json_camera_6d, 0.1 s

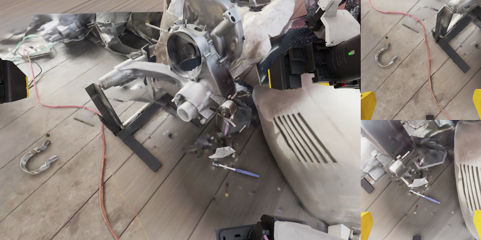R 234 -78 360, -11 8 99, 99 -5 11, 94. L -315 -45 299, -9 7 99, 99 -10 10, 94. Camera 726, 6 -51 -86
{"right": {"position": [0.234, -0.078, 0.360], "rotation": [-0.056, -0.996, 0.075, 0.993, -0.048, 0.111], "gripper": 0.094}, "left": {"position": [-0.315, -0.045, 0.299], "rotation": [-0.103, -0.993, 0.056, 0.990, -0.097, 0.100], "gripper": 0.094}}

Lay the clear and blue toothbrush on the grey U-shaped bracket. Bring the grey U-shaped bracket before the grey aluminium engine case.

{"right": {"position": [0.234, -0.070, 0.366], "rotation": [-0.095, -0.992, 0.077, 0.988, -0.085, 0.125], "gripper": 0.088}, "left": {"position": [-0.323, -0.041, 0.309], "rotation": [-0.103, -0.992, 0.069, 0.990, -0.096, 0.102], "gripper": 0.094}}
